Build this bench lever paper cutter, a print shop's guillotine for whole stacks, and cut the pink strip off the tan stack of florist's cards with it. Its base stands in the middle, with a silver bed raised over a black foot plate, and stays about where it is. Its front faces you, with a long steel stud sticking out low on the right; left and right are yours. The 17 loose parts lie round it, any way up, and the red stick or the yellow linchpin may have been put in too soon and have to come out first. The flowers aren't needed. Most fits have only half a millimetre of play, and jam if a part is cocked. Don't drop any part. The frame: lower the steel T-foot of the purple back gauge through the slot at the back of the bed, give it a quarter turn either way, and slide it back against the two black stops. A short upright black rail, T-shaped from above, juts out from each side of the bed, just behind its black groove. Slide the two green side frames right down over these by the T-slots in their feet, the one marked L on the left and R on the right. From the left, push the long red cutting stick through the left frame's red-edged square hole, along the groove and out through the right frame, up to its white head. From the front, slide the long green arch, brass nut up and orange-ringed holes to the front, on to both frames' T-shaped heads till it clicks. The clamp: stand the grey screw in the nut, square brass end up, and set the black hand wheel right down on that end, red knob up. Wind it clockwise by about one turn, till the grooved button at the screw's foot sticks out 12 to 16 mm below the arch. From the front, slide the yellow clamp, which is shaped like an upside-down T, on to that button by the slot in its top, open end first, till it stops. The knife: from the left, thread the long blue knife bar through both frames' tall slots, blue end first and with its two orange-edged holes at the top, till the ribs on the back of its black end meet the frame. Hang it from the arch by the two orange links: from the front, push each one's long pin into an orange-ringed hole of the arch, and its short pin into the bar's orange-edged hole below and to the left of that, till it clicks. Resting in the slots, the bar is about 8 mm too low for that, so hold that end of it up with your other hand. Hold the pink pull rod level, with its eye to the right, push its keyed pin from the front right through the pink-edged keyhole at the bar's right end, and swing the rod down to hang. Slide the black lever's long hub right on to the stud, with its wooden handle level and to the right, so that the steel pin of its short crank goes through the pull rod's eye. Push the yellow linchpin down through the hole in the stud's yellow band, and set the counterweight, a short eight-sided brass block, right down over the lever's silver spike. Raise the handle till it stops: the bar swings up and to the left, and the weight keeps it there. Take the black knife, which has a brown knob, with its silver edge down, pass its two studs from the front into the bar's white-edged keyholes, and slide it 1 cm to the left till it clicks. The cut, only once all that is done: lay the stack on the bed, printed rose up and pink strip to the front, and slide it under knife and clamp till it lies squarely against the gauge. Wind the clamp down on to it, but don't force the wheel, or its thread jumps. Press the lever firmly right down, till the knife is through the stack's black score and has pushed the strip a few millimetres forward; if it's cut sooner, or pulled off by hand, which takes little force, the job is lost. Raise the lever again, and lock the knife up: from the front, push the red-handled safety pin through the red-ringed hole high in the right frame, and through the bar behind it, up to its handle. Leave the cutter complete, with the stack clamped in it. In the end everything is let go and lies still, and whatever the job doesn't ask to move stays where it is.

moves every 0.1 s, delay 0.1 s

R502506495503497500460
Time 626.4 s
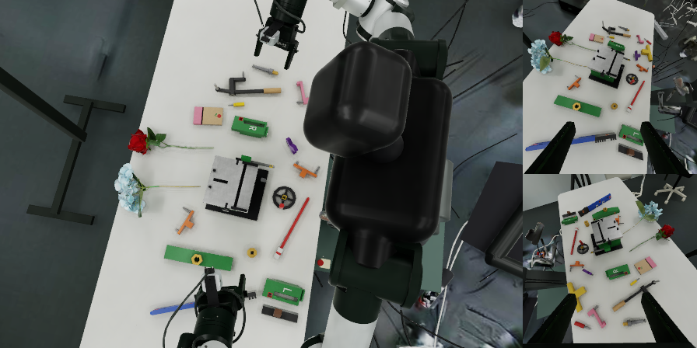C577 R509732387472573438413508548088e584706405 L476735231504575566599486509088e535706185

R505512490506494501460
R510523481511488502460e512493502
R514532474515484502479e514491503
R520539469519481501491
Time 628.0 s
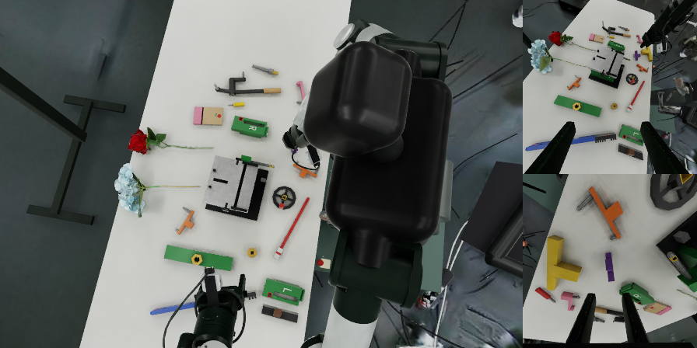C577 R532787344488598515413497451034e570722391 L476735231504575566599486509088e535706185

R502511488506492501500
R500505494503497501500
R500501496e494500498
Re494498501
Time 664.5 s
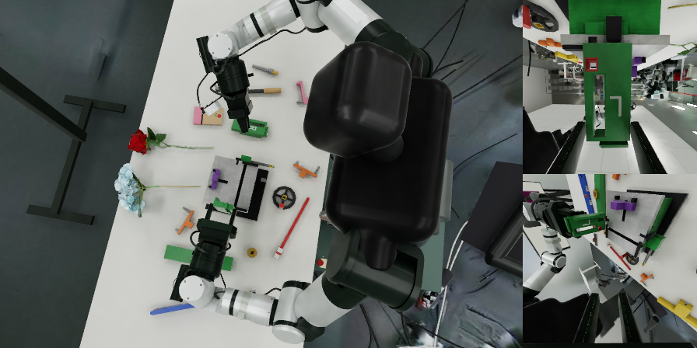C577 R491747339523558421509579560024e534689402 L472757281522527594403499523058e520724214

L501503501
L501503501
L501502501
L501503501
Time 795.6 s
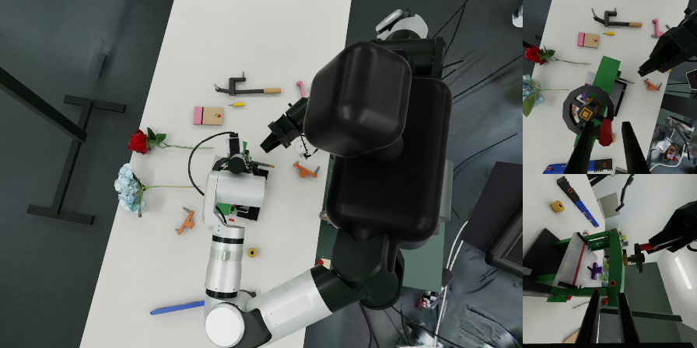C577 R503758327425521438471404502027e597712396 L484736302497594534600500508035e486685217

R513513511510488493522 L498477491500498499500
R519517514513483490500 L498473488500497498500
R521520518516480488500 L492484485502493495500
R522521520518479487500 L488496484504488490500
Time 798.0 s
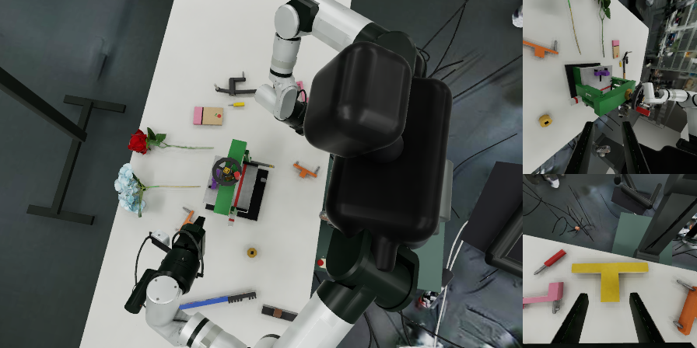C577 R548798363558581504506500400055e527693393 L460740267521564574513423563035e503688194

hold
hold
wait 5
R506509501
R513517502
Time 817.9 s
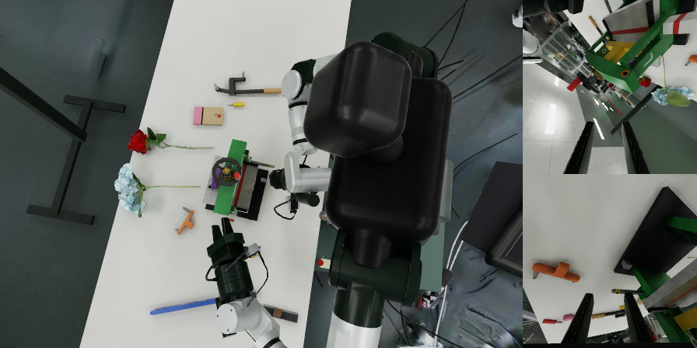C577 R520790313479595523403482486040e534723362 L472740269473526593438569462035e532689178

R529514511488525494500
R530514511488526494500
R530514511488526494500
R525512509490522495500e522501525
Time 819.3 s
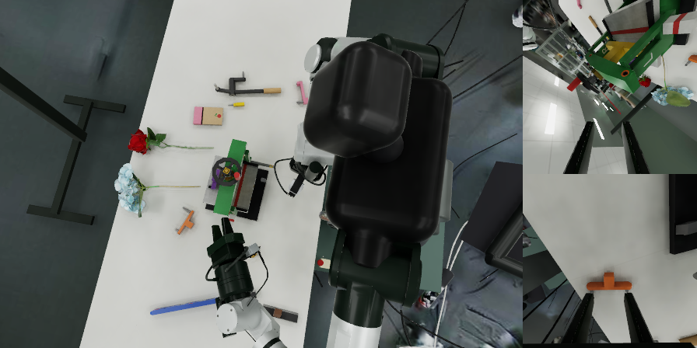C577 R539800319500600500413500549040e550725380 L472740269473526593438569462035e532689178

R502528501
R502530499
R502523500
R502515500
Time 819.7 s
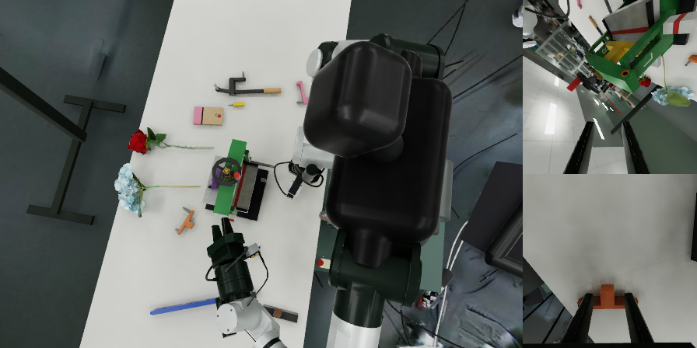C577 R539810319500600500413500550040e552726378 L472740269473526593438569462035e532689178

R502507499
R502502499
R501500498500499500460
R501500498500499500460
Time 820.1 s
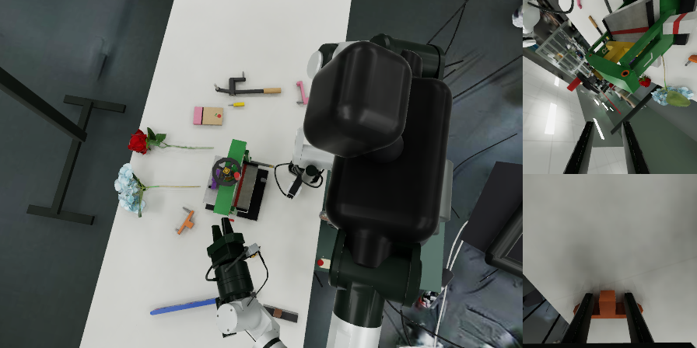C577 R540813320500600500413500550033e552727378 L472740269473526593438569462035e532689178

R501500499500500500474
R501500499501500500481
R500500499501500500481
R500500499500499500481
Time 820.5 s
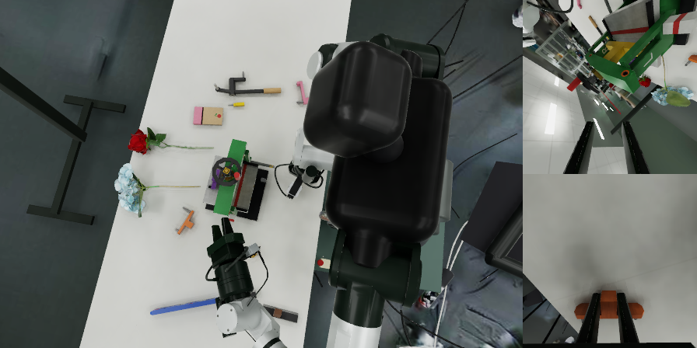C577 R540813319500600500413500549020e552727377 L472740269473526593438569462035e532689178

R500493500
R500485500
R499475501
R498468501
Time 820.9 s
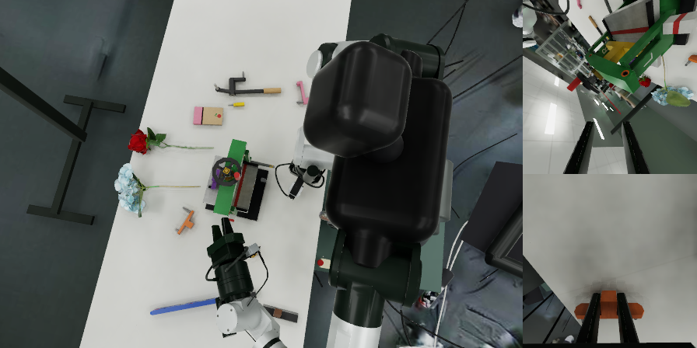C577 R540809319501600500413500549020e552727378 L472740269473526593438569462035e532689178

R498474500
R498482500
R499491501
R498497500
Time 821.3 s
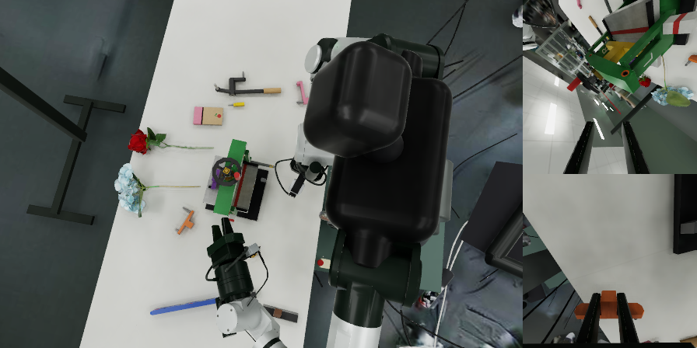C577 R540799319500600500413500549020e551725380 L472740269473526593438569462035e532689178

hold
hold
R500498499498505499490
R500496498496509497490
R501492495491515494490
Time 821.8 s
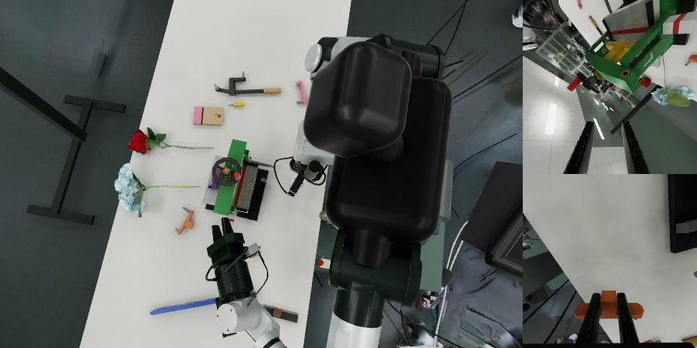C577 R540799319501600498415502552020e551724382 L472740269473526593438569462035e532689178

R500488492487521493490
R500486492486524492490
R502486492485525491490
R501486492485526491490
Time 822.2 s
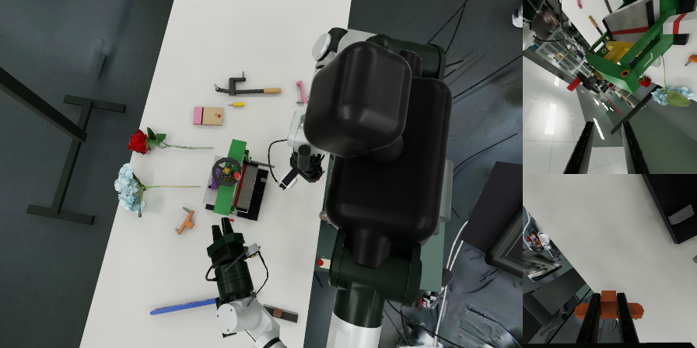C577 R540793315508597478435522573020e557723387 L472740269473526593438569462035e532689178

R502487492485526490490
R501487492485526490490
R500487493485526490490
R496488493485526491490
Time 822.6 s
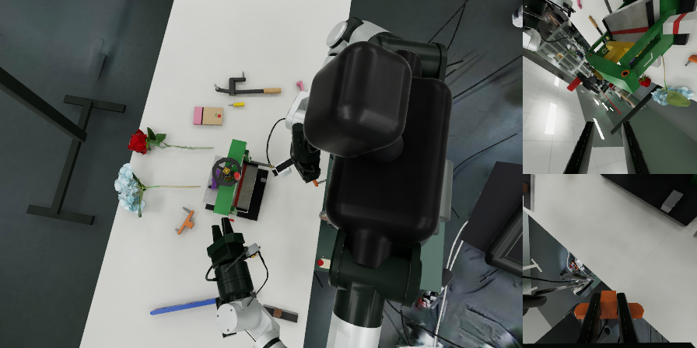C577 R540788310508588453470547583020e567720393 L472740269473526593438569462035e532689178

R494490493485526491490
R490493494485526490490e519494506
R486495496485526489490e516496504
R480497497486526490490
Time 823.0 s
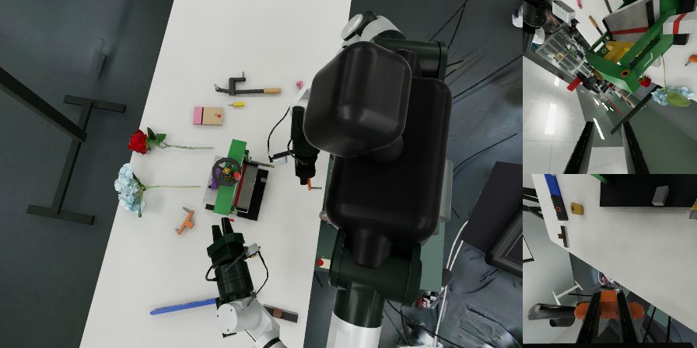C577 R536783307497574433509567574020e576718396 L472740269473526593438569462035e532689178

R478498497486526490490
R475498495485526491490
R472499495485526491490
R471500495484526490490
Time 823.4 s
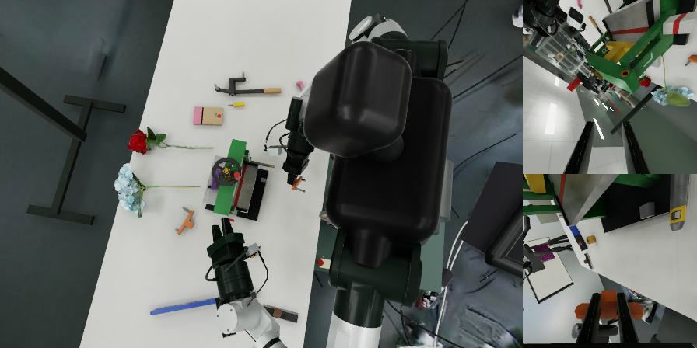C577 R525782305479560423542577548020e582720393 L472740269473526593438569462035e532689178

R470500496484526490490
R471501496485526491490
R471500495485526491490
R476500495487522492490e505510482
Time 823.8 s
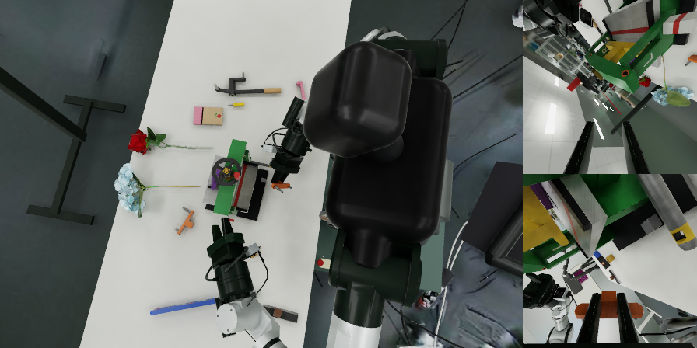C577 R513781304456547423564577511020e586724387 L472740269473526593438569462035e532689178

R480500496489518494490e503508485
R487500496492511496490
R491500497495508497490
R495500499498504498490
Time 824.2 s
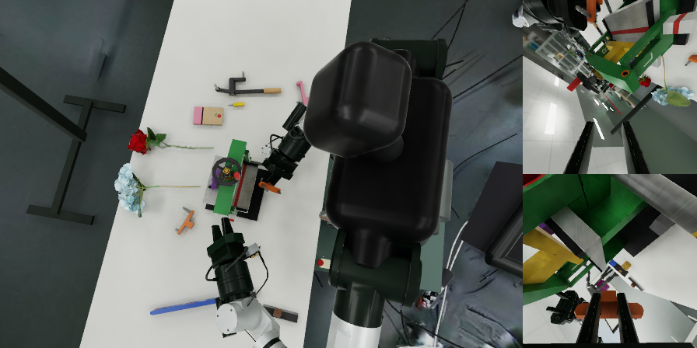C577 R505781303443541429569571485020e588727381 L472740269473526593438569462035e532689178

hold
hold
hold
L507506504498499500500
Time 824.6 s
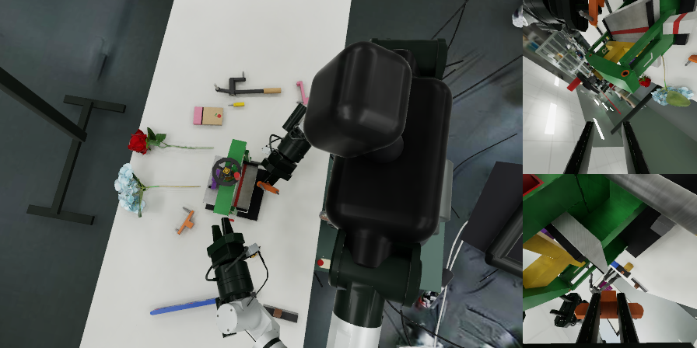C577 R505781303442541430570570483020e588728380 L472740269473526593438569462035e532690178

L514511509496498500500
L530522518492498501500
L540530524488497502500
L549534528487496501500
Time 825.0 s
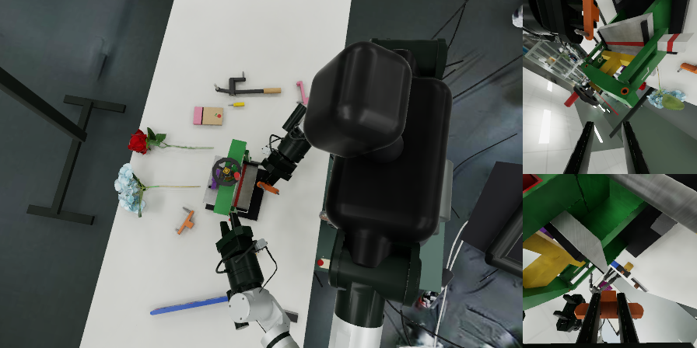C577 R505781303442541429570570483020e588728380 L479747273468534588438563453035e535692178

L551534530486496501500
L552534531487496501500
L550533532487497501500
L543529527489497500500e505534520
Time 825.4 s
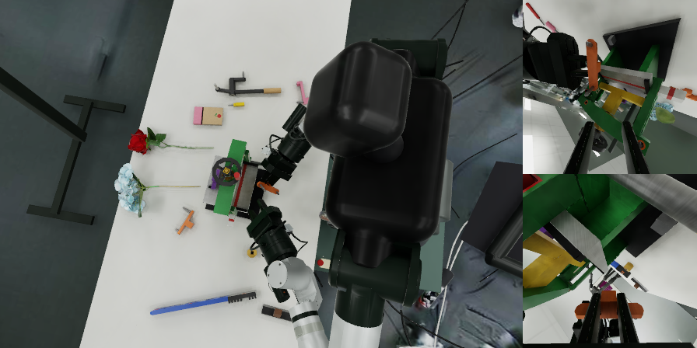C577 R505781303442540429570570483020e588728380 L498762284461551577440549437035e539701181

L536522523492498501500e508531521
L524515516494499501500
L517511511496499500500
L507505505
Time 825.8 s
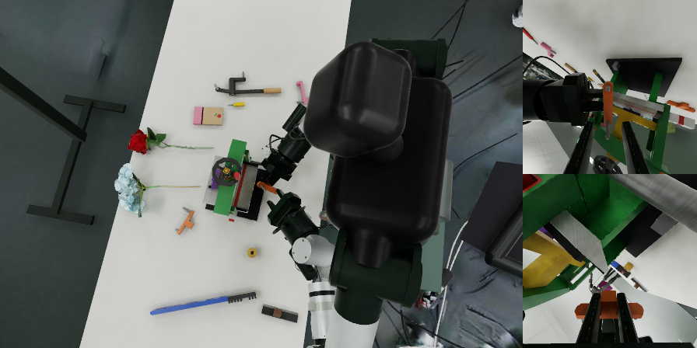C577 R505781303442540429570570483020e588728380 L511770292458559569442540430035e542712188

L503502501
L500501499
hold
L494508505
L489514510
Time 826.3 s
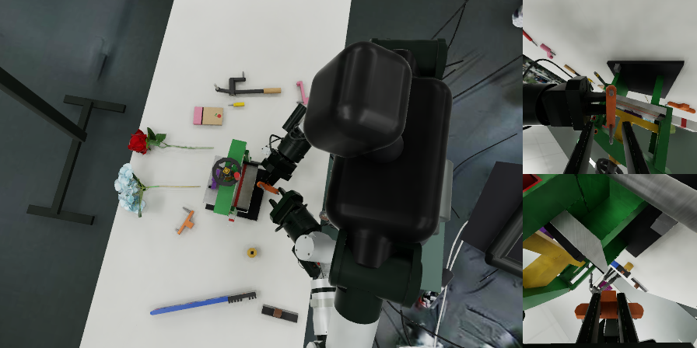C577 R505781303442540429570570483020e588728380 L511772293457560568442540429035e543714190

L486515517
L487516519
L490512515
L494508510
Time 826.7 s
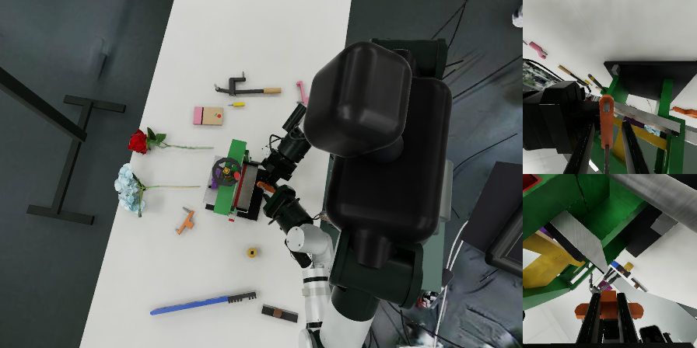C577 R505781303442540429570570483020e588728380 L506778299457560568442539429035e540719196

L498504506
L500501503
L500500501500500500465
L500500501500500500465
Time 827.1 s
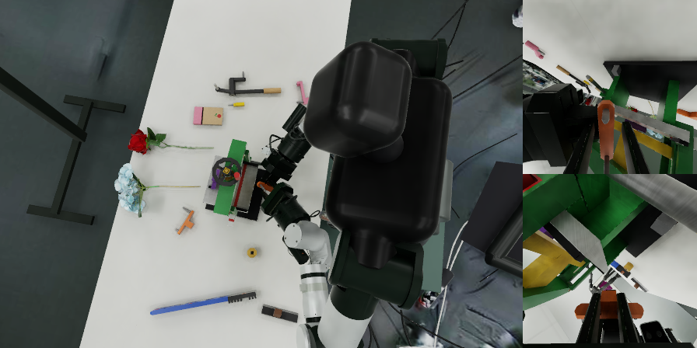C577 R505781303442540429570570483020e588728380 L505779301457560568442539429029e539721198

L500500501500500500479
L500500500500500500484
L500500500500500500483
L500500500500500500483
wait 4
R500500500500500500514
R500500500500500500510
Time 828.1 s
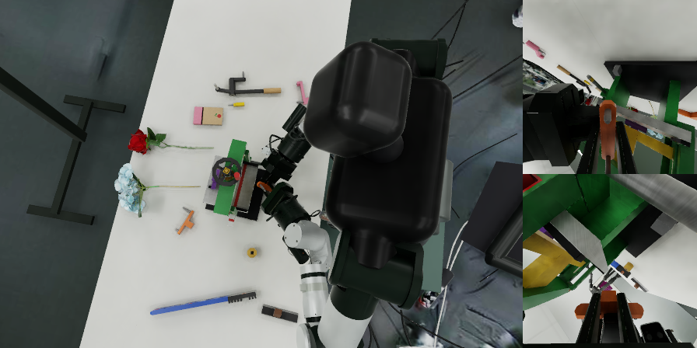C577 R505781303442540429570570483020e588728380 L506779301457560568442540429018e539721198

R500500500500500500508
hold
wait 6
R503500508
R505499516
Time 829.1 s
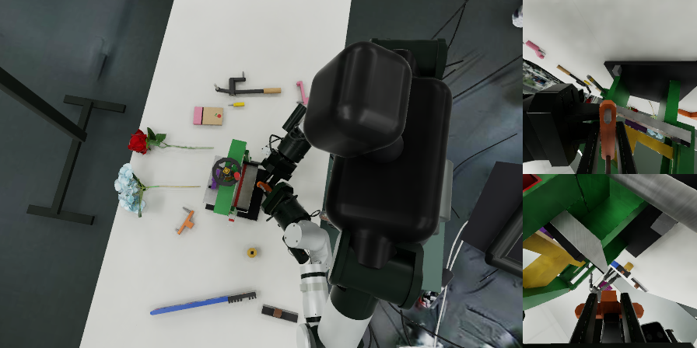C577 R505781303442540429570570483029e589727380 L505779301457560568442540429018e539721198

R508500528
R511500535
R510501530
R507501521
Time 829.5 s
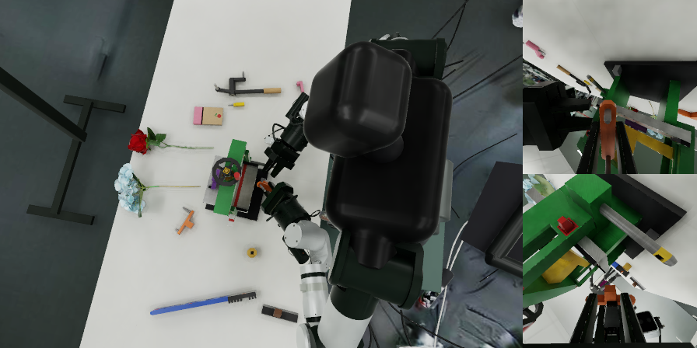C577 R508781313442540429569570483029e593724383 L505779301457560568442540429018e539721198

R504500510
R502500504
hold
hold
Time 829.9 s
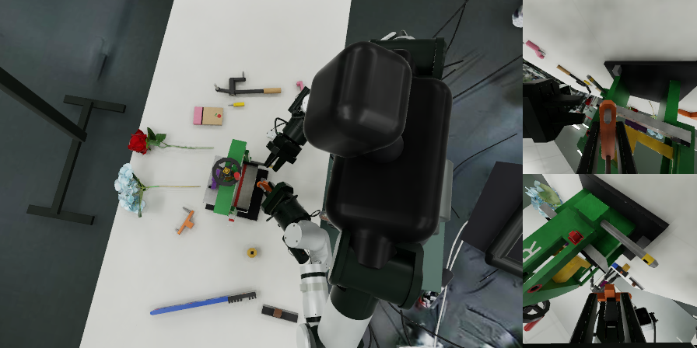C577 R509781317442540429570570482029e596723384 L505779301457560568442540429018e539720198

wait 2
L499491495502501498490
L499482490504501495490
L496463481509502492490
L496449475512504489490
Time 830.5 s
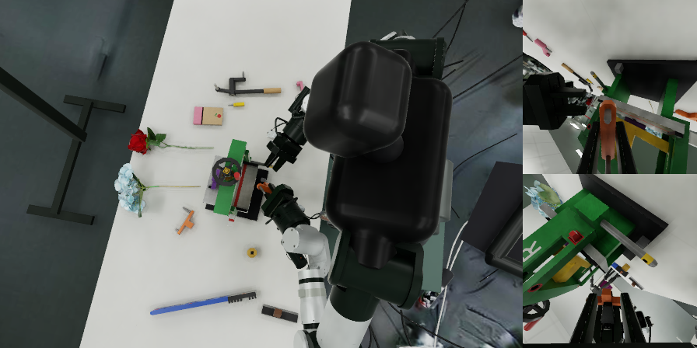C577 R509781317442540429570570483029e596723384 L506774298462559571444547432018e536715193

L495442469513505488490
L496439468513505487490
L496438467513504487490
L496438467513505487490
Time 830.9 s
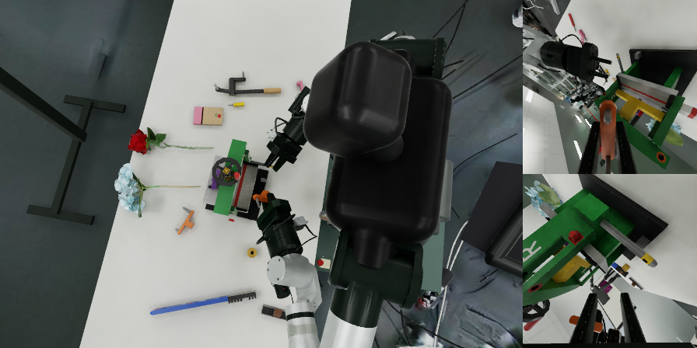C577 R509781317442540429570570483029e596723384 L504750287477549584452570447018e531690179

L497440466514505487490
L496440466514505486490e526448492
L497452473517505482490e520476496
L500461478520507479490e511498498
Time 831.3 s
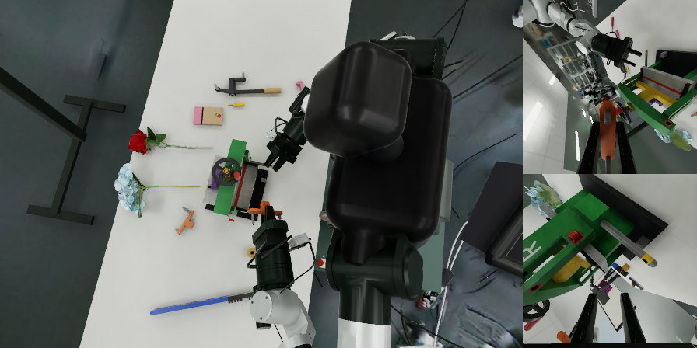C577 R509781317442540429570570483029e596723384 L504726275493532595466588468018e536669173

L500487491520506479490
L502505504521506479490
L504515511522507478490
L505519514522507479490e504578522
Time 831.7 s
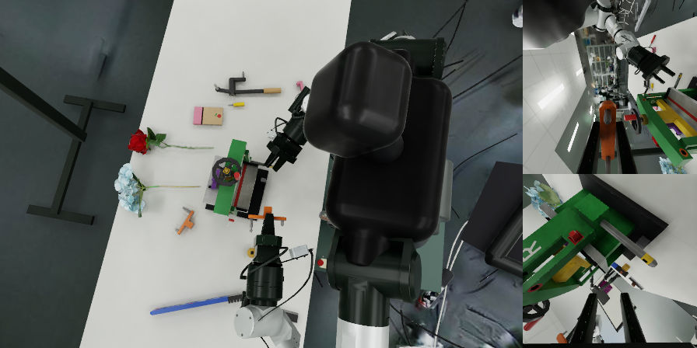C577 R509781317442540429570570483029e596723384 L505721272508501600495600499018e537680175

L505518513518506482490e508568525
L503515511515504486490
L501511507511503490490
L501508505507502493490
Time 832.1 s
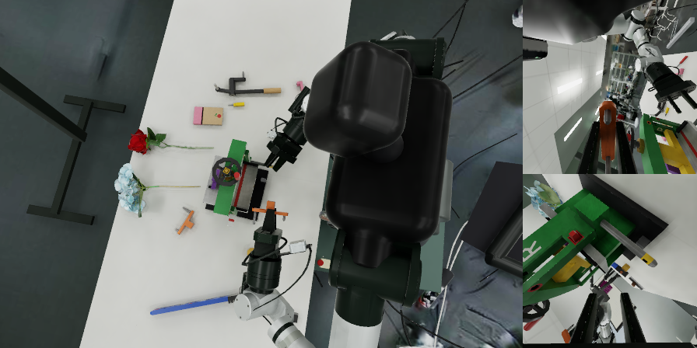C577 R509781317442540429570570483029e596723384 L507727277513475596520595523018e539704183

L500503503503501497490e507515509
Le508509505
hold
hold
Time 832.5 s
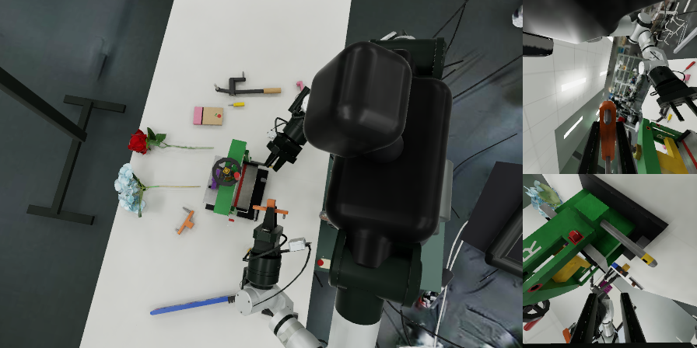C577 R509781317442540429570570483029e596723384 L507729278513470595524593526018e540709187

hold
R499497497497500499500e499501499
R497488489490500495500e495502500
R495475478481499490500e488504501
R494462468474497487500e482505503
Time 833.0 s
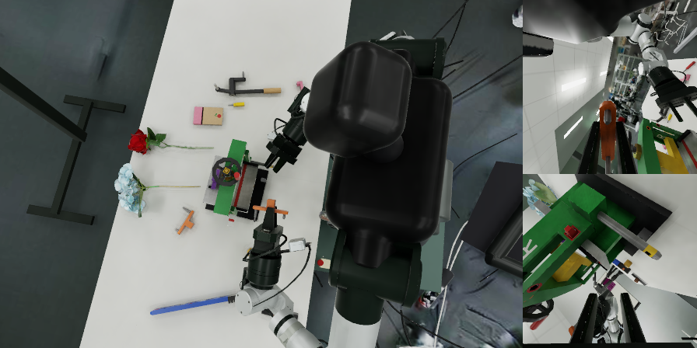C577 R509777314444536426573563476029e594723384 L507729278513470595524593526018e540709187

R496452464469495483500e478505503
R498444464467492480500e475504504
R500439467466489479500e473503504
R503438472468487479500e473502504
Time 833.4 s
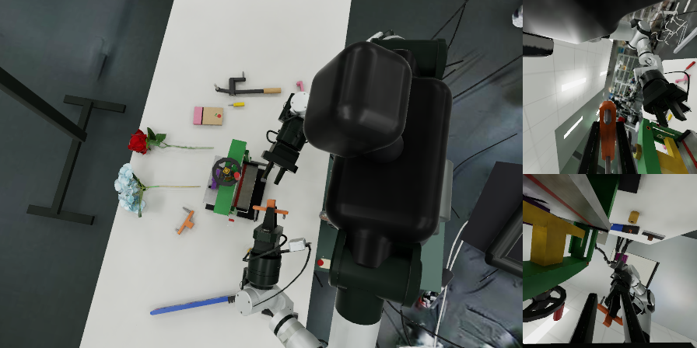C577 R508757300457512411588525461029e586725386 L507729278513470595524593526018e540709187

R505442479472487480500e475501504
R505449485476487483500e479500503
R505461490482489487500e483500502
R503476495490493493500e489500501
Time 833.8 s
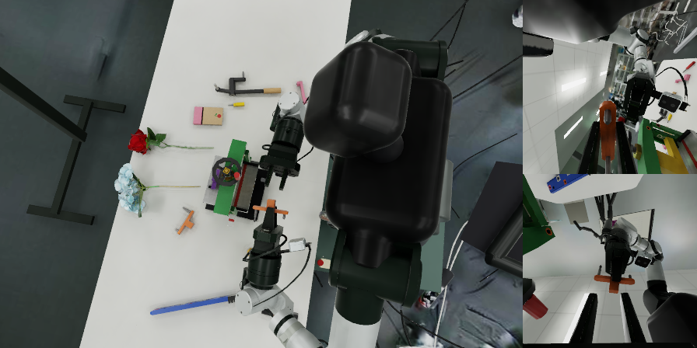C577 R510735293473485405596486475029e577725387 L507729278513470595524593526018e540709187

R502490498496497497500e496500501
R500497499
hold
hold
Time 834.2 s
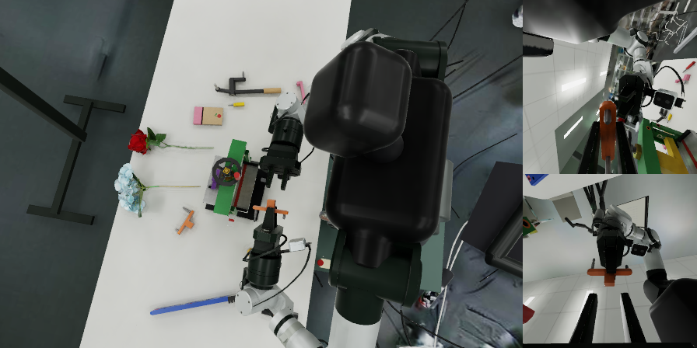C577 R510731292476480405596480480029e575725387 L507729278513470595524593526018e540709187

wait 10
R498498491
R496496482
R495493475
R494493473500499501500
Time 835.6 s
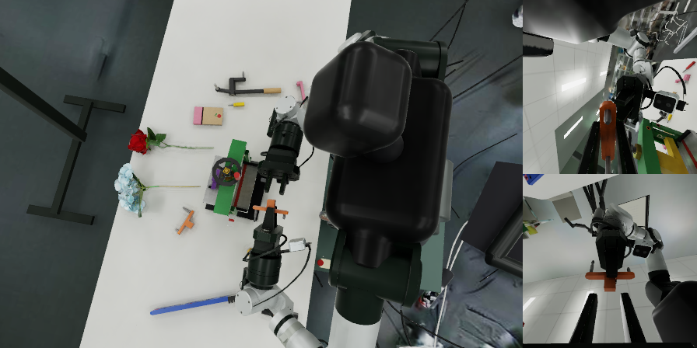C577 R509730287475481405596479479029e573726385 L507729278513470595524593526018e540709187

R496494479
R497496486
R499499494
R500500498
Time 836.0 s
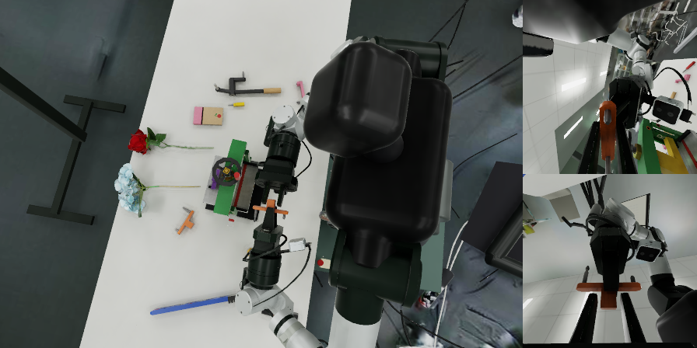C577 R507728280477480405596480480029e569728382 L507729278513470595524593526018e540709187

R500501500500500500470
R500501500500500500470
R500501500500500500481
R500501500500500500481
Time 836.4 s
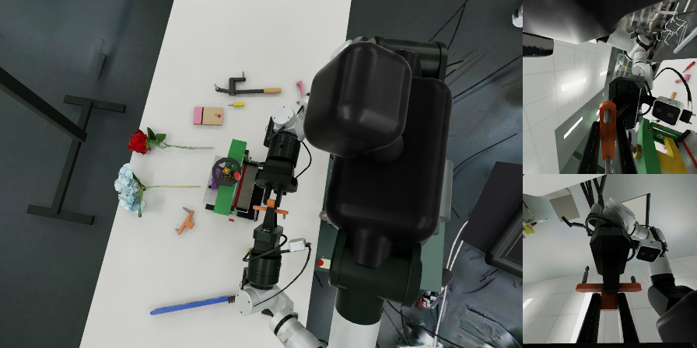C577 R507728280476480405596480480020e568728382 L507729278513470595524593526018e540709187

R500500500500500500481
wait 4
L500500500500500500514
L500500500500500500510
L500500500500500500508
hold
hold
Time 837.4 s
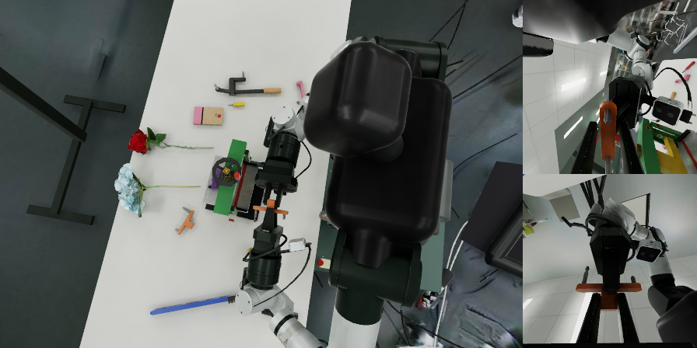C577 R507728280477480405596480480020e568728382 L507729278513470595524593526027e540709187

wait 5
L499502492
L498505484
L496510473
L495512467e508503501
L495510473e509505503
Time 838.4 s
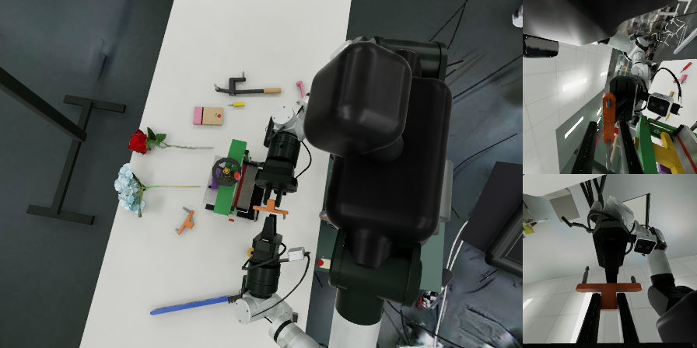C577 R507728280477480405596480480020e568728382 L506731270514469594525593527027e540709186

L496507481
L499503491
L500502497
hold
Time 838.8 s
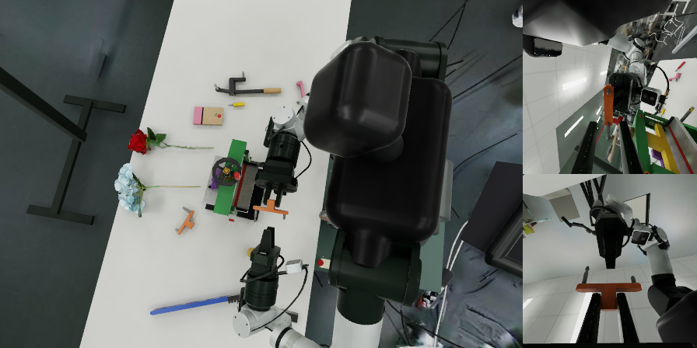C577 R507728280477480405596480480020e568728382 L505733264513470594525593526027e542710187

hold
L498506495496499501516
L497511492491498502516
L494522484483495505509
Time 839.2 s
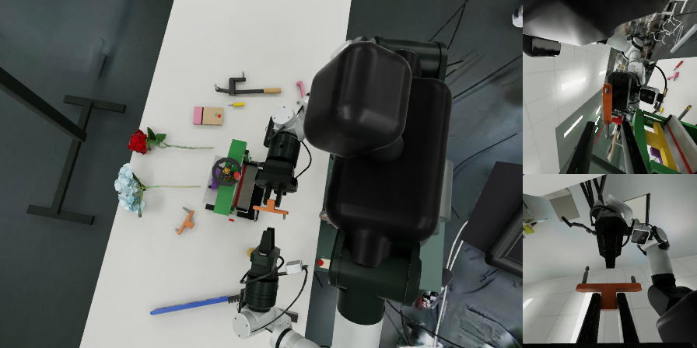C577 R507728280477480405596480480020e568728382 L505735263512473596524594523037e543708186

L493528479477493507500e510477484
L492533474473492507500
L492534473472492507500
L492535472471492507500
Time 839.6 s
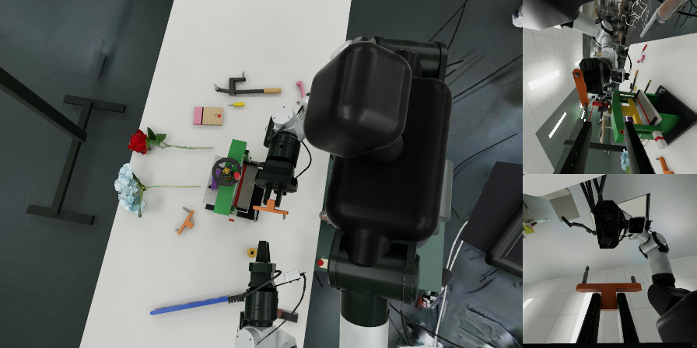C577 R507728280477480405596480480020e568728382 L501747254503508600513599492042e546699180

L492534472471492508500
L492534472471493508500
L493534473472493507500
L493533473472492507500
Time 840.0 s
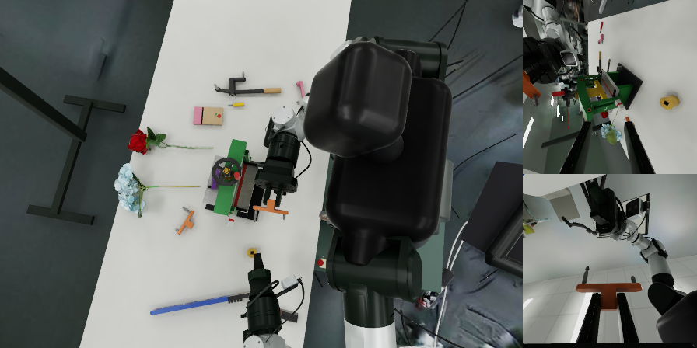C577 R507728280477480405596480480020e568728382 L497762243488548587506588453042e548687175

L493533473471492507500
L494533473472493507500
L495534474472494507500
L496530482477495506500
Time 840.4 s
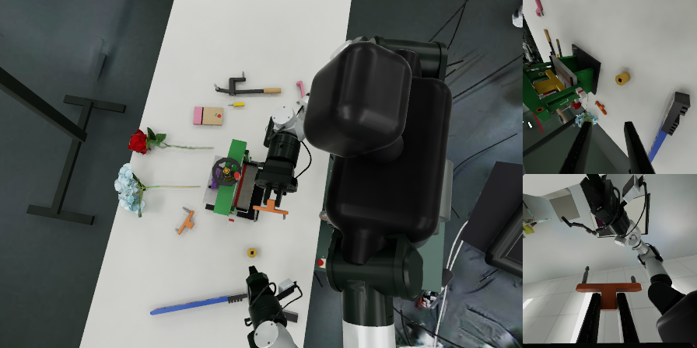C577 R507728280477480405596480480020e568728382 L492776231471576558505561421042e542677173

L498518486484497504500
L497521481482495504500
L497516485485497503500
L497520485483496503500
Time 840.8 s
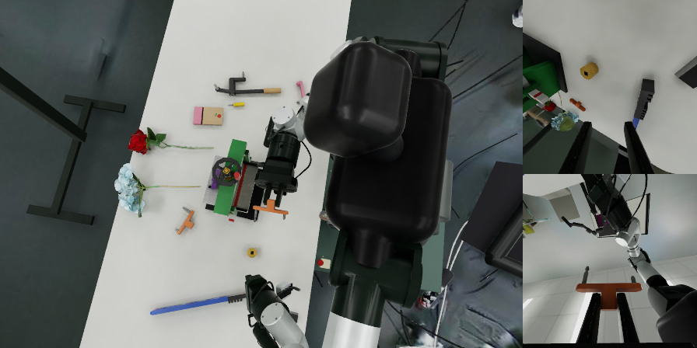C577 R507728280477480405596480480020e568728382 L490785223461586533508539408042e527675176

L492527478477493506500e495532508
L495528480478494506500
L496523483482494505500
L497516488487496503500
